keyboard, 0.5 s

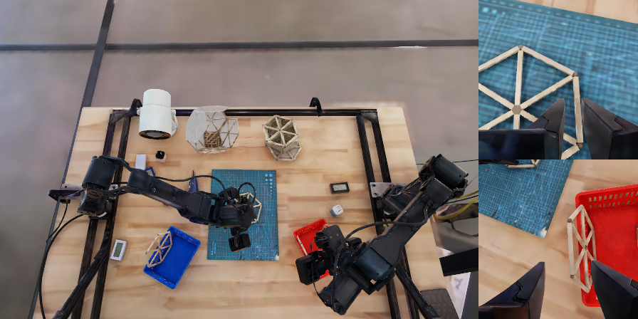R 197 900 134, -37 89 27, 90 26 35, 34. L 18 1026 262, 53 83 13, 23 1 -97, 13. Camera 1054, 0 91 42, 100 0 0

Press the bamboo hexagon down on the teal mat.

L> r3 w1 l1 x1
